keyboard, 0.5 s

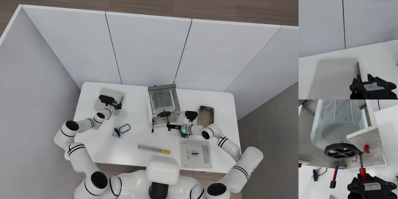R 160 1159 333, -52 79 32, 85 50 13, 18. L -196 1176 500, 17 77 62, 97 0 -26, 26. Camera 1269, 2 91 41, 100 -2 0

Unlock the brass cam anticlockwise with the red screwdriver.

R> d3 r2 s13 l1 x18
